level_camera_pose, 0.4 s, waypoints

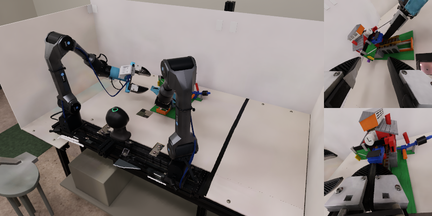R 35 601 1010, 12 35 93, 91 34 -25, 0. L -80 572 1064, 92 36 13, -14 63 -76, 69. Camera 840, 0 57 82, 100 0 0
R509650502512535593591534475000 L480643516592536513486563424069

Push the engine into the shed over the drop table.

R511650506519533593590531471000 L480643516592536513485564424070
